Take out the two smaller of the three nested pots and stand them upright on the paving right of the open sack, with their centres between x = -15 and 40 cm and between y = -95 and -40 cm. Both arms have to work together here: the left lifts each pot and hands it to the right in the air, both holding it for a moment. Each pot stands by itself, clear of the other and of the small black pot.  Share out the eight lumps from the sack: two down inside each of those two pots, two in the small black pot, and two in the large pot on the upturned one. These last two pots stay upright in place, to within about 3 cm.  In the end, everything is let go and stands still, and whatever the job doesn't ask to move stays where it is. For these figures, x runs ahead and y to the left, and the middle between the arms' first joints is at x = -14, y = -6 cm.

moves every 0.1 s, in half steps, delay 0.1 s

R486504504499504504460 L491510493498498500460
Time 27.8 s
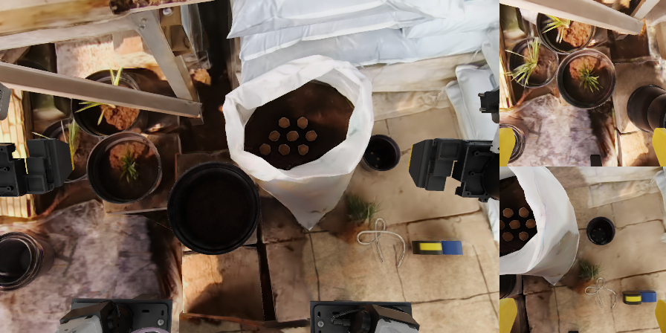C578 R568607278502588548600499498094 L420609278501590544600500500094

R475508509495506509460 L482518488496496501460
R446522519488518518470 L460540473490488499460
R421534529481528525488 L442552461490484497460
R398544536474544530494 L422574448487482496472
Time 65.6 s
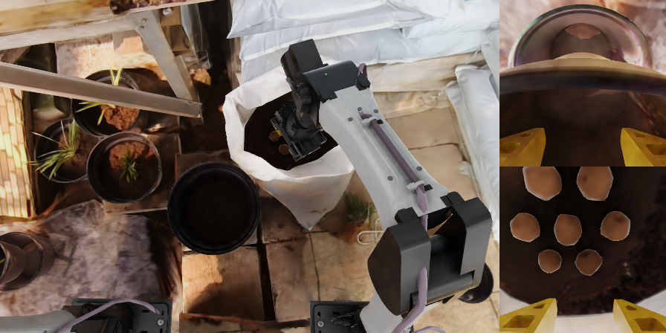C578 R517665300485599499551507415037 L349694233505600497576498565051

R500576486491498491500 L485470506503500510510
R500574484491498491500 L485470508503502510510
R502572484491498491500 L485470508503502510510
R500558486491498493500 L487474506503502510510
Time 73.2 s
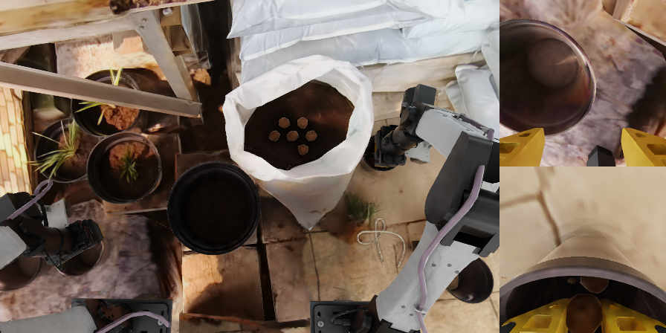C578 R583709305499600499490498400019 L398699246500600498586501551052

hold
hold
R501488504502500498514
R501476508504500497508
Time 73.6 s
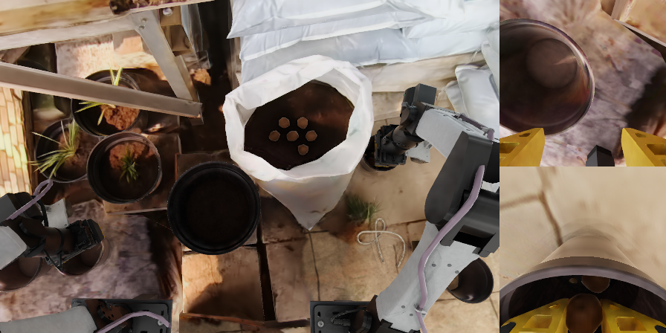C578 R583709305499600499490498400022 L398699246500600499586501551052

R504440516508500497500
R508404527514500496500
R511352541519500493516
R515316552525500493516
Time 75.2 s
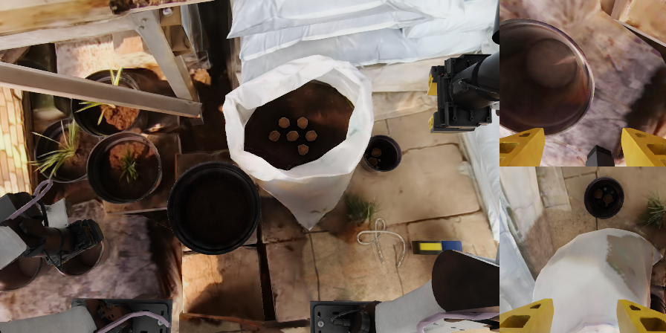C578 R568621302502598521505521402041 L398699246500600499586500551052

R330492478501460508500
R329522488491466509500
R341546487487474508500
R351570487484478504500
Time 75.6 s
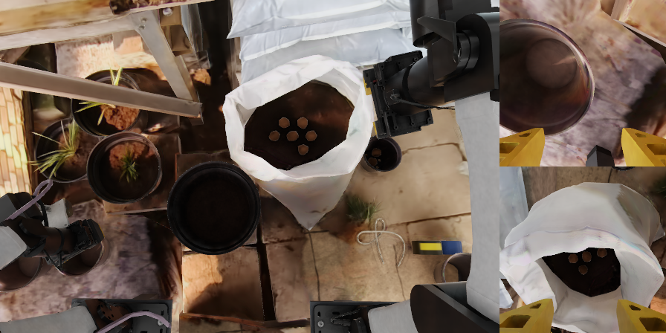C578 R540621300495598521527521406041 L398699246500600499586500551052

R362584496490482501500
R369586503496484501500
R405600498496488499500
R438614492493492495500
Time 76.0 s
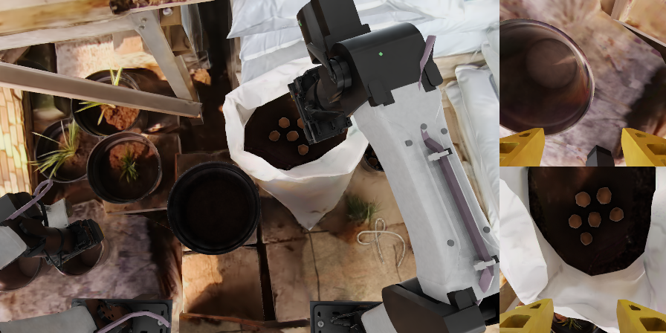C578 R517634302491598519538521410041 L398699246500600499586500551052

R476638487491498493500
R496652486491500491500
R499638492493500495500
R494616501500498498500
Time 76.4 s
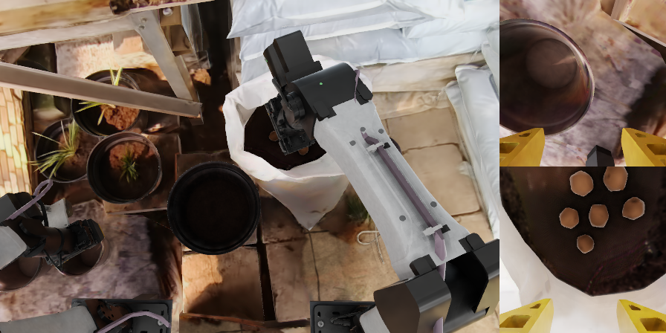C578 R514656302492598518538519410041 L398699246500600499586500551052

R491586507504498499500
R492570503502498500500
R494558499502498498500
R496552497
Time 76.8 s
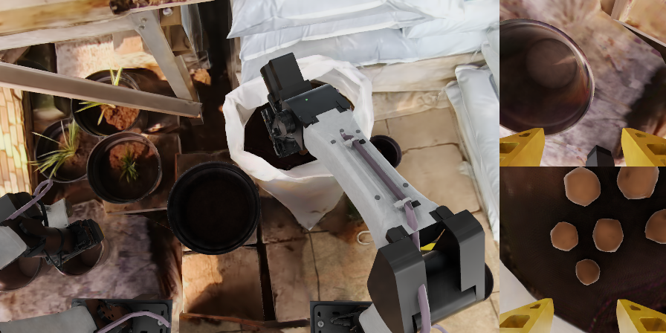C578 R512666306490597522537524410041 L398699246500600499586500551052

R497550492
R495550493
R495548493498498498500
R495544493
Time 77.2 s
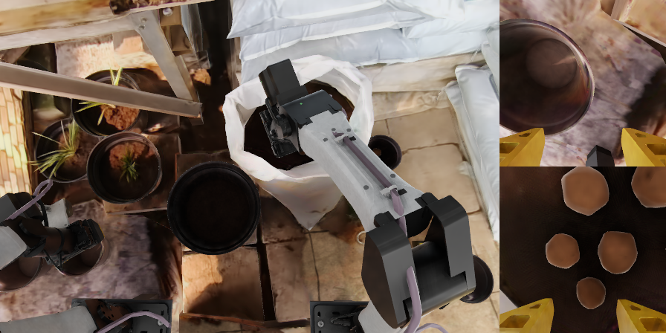C578 R512673308490597524537525411041 L398699246500600499586500551052

R495532493498498498495
R495520493500498498495
R495514491500498500492
R496512488500498498495
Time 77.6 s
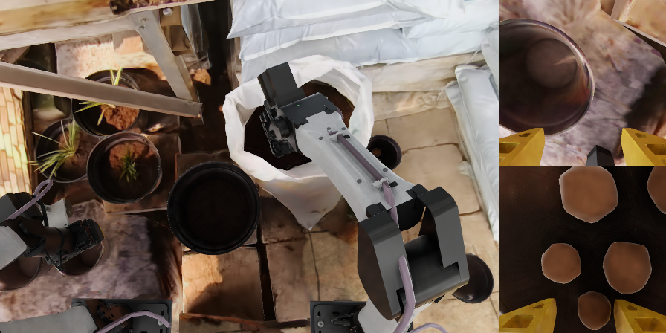C578 R511675309490596525537527411035 L398699246500600499586500551052

R498514486
R498512486
R498512486
R496508488
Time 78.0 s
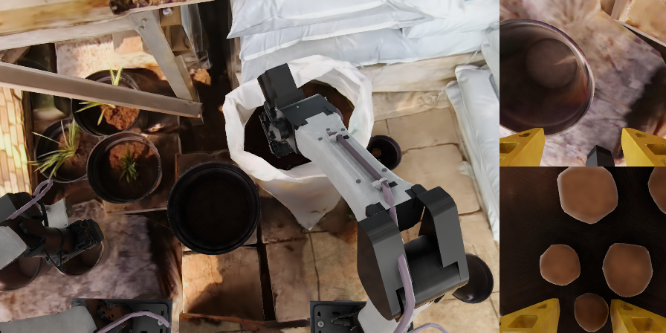C578 R511676308490597524537526411033 L398699246500600499586500551052

R497504494
R497504494
R499504494
R499504494
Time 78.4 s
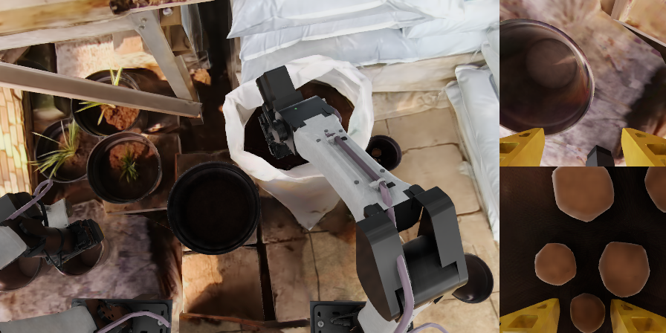C578 R511677308491597525538526411033 L398699246500600499586500551052

R499504494
R499504494
R499504494
R499504494
R499504494
R499504494
R499504494
R499504494
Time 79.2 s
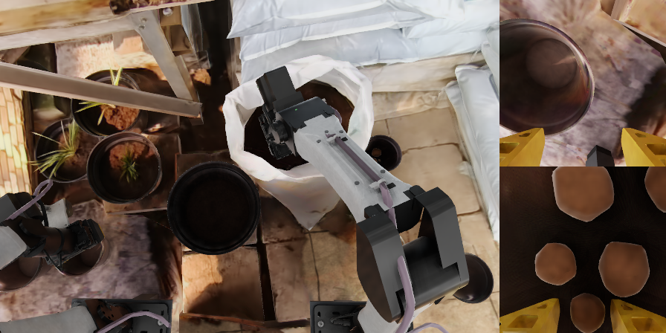C578 R511677308491596525538527411033 L398699246500600499586500551052

R499504494
R499502496498498500478 L506512499496500497466
R499500496498498500478 L510522499493500495466
R497482506502500502490 L516544498489498493483
R496464513504500503500 L518560500489498491500
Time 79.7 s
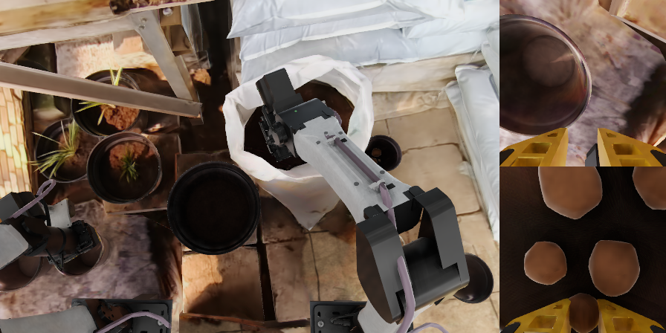C578 R511677307491597524538525411015 L400701246502600497586500550019

R491422521511500507500 L510564501491496495500
R488378530517500508500 L504562501496496497500
R487322538526502511500 L497552504500496500500
R486274550534504516500 L497546504
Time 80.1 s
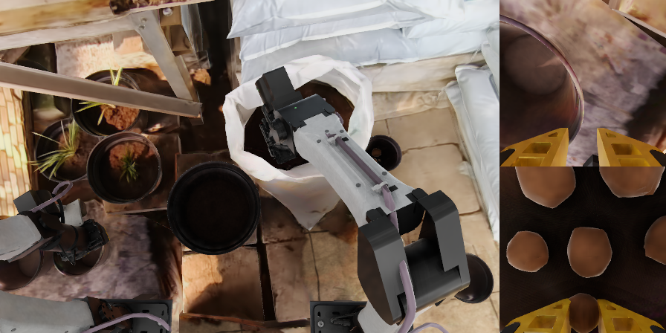C578 R511671303492598517539519410015 L401711247503600494586500551019

R516270530530520516500 L495530507502498502500
R547292502522534513500 L493520509504498503500
R587330470510558513500 L493510509
R616350462508578513500 L502510498
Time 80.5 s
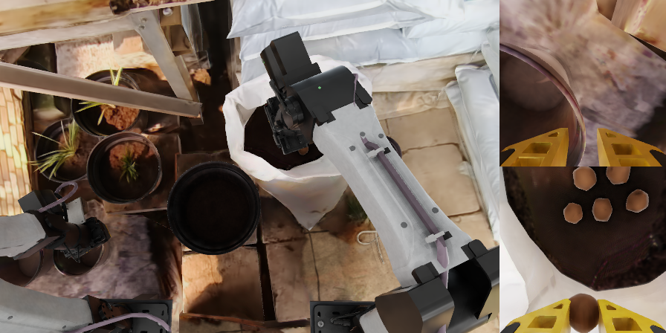C578 R516645300492598519529521407015 L399714249501600498586500551019

R637364456508590513500 L503510494
R643372449510594511500 L503510494
R651402434507592507500 L503510494
R656432417503588504500 L503510494
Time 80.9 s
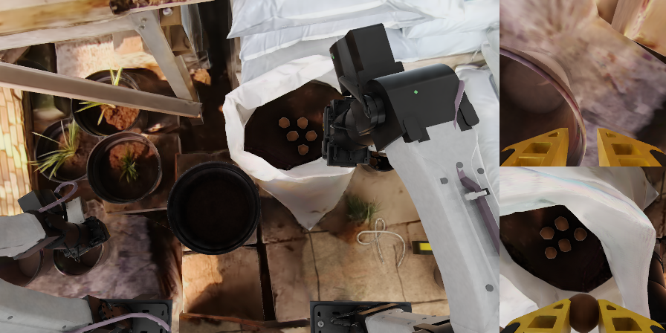C578 R535632289497599514490514401015 L399714249501600498586500551019

R654478401498576500500 L503508494
R647512392492566499500 L503506496
R634532398494556501500 L502502498498500498481
R629540406498550500500 L502502498498500498481
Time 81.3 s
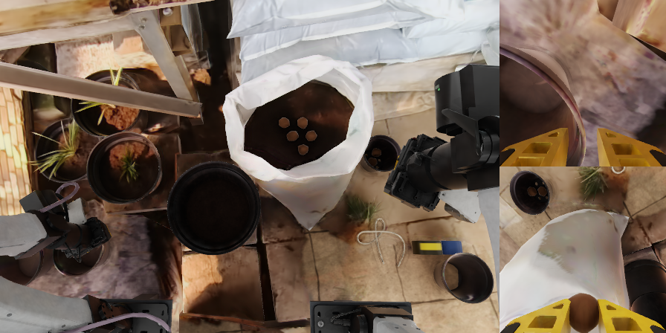C578 R563634268500600504446503416015 L400715249501600497586500551005

R624544415502542502500 L495488507502500502500
R625544421504538499500 L492476513504500503500
R623544421504534499500 L486454520509500505500
R623544421504532499500 L484434528513500506497
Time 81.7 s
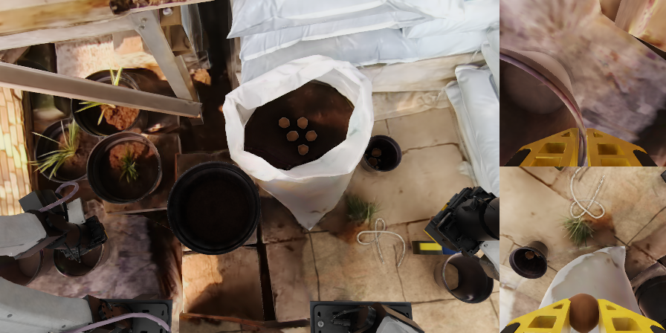C578 R584645252496600499423497436015 L399713248501600496586501551004

R625546421504530497500 L485432526511500507497
R625550423500530498500 L490440517506500503498
R625558421498528500507 L495462509502500500498
R627560421496530499500 L495474511502500500498
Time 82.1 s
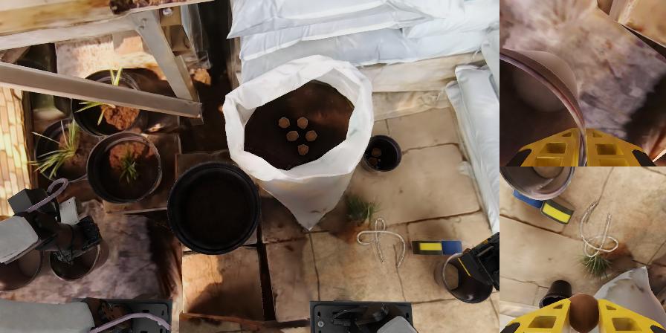C578 R603657239493600500410494456015 L400705247502600495586501551003

R603578426494526501500 L490480517
R582596433492522503500 L487482522507500505498
R549614447492512503500 L483482526509500505498
R531624460492506501500 L483482526509500505498
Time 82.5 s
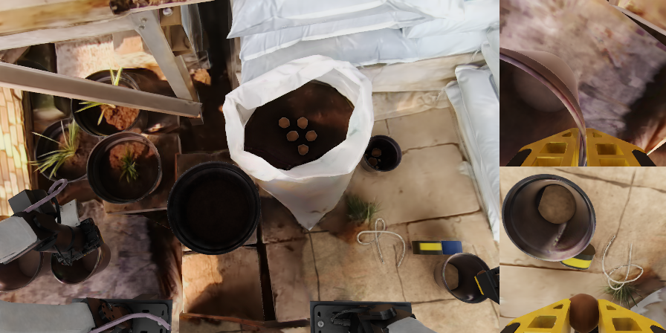C578 R616675229488599500405489470015 L401705246504600493586501552003

R527608478493502495500 L483482526509502505498
R535590487496500488500 L483482524509502505498
R541566491498500484500 L487486522509502505498
R539552491498500486500 L494492513
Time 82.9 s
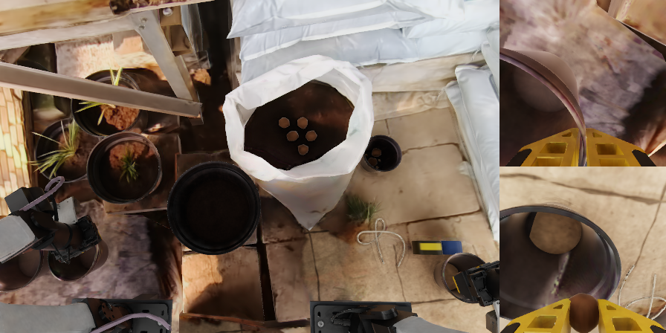C578 R617694229490600500405490471015 L400703249502600496586501552003

R533544488497500490500 L499496504
R531542488497502490500
R537536489496502488500
R543532492498502484500
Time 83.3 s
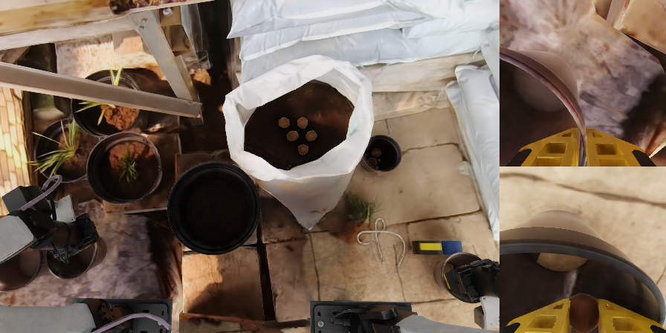C578 R618703229492600501405493470015 L399703249501600497586500552003

R541516491498502486500
R533502488497502490500
R531494488497502490500
R533492488497502490500
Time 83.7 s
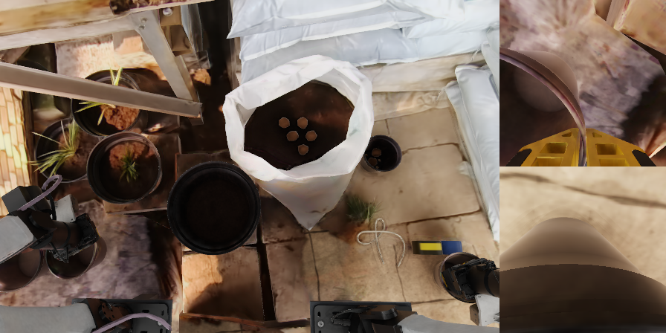C578 R620706229494600501405495470015 L399703249501600497586500552003

R531492490497502490500
R531492490497502490500
R531492492497500490500
R526492495497500492500
R522494499499500494500
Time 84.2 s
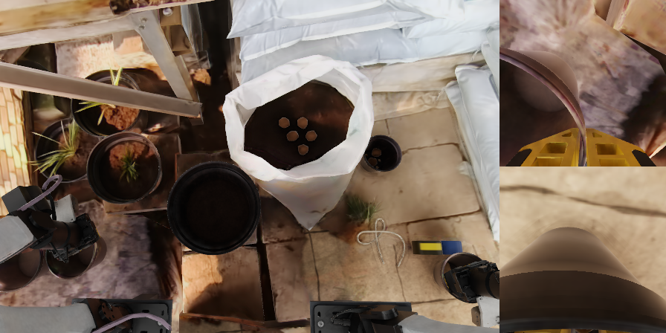C578 R622706228496600500404496471015 L399703249501600497586500551003

R516496502
R508496503
R504498501
hold
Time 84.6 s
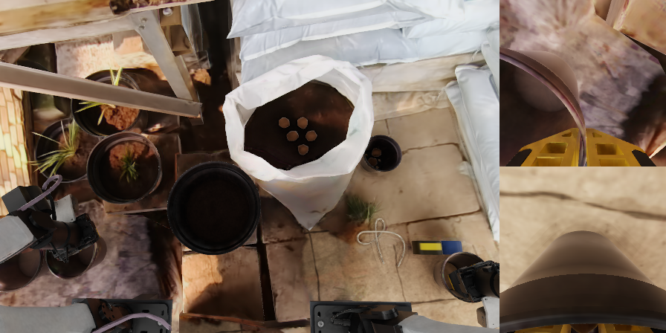C578 R623705228498600499404498471015 L399703249501600497586500551003

hold
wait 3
R504488503502500498514 L495488507502500502498
R511474505501500494514 L490476513504500503498
R525436509504500487507 L481444527511500509498
